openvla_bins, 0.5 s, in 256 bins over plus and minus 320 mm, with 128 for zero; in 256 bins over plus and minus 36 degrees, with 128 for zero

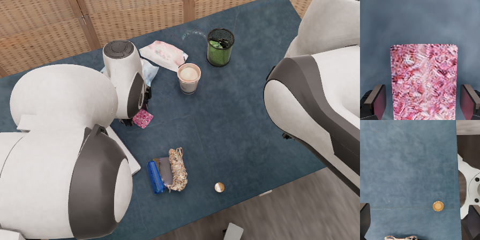R 215 -8 633, 1 46 89, 25 86 -45, 85. L -139 -18 958, 0 44 90, 58 -73 36, 63. Camera 871, 0 -44 -90

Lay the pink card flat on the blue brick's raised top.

128 128 128 128 128 128 255 125 123 115 129 130 132 74
